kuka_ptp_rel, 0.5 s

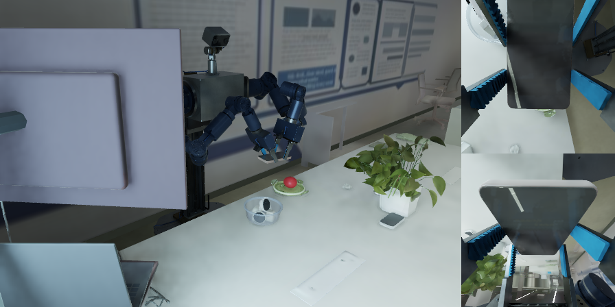R joints 152 -112 33 84 46 -97 9, 429 44 210, 14 46 -88, -96 28 -1, 84. L joints -136 -101 138 -99 -50 115 28, 445 97 217, -9 -34 -94, -96 27 0, 84. Torso joints 557. Base. Camera 1390 -1148 783, -67 65 -34, 70 72 0

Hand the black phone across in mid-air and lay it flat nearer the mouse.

R: PTP_REL {A1 -0.01, A2 0.00, A3 -0.05, A4 0.03, A5 -0.08, A6 -0.05, A7 0.02}
R: GRIP(68.1)
L: PTP_REL {A1 -0.06, A2 0.10, A3 0.17, A4 -0.03, A5 -0.04, A6 -0.24, A7 -0.71}
L: GRIP(92.0)
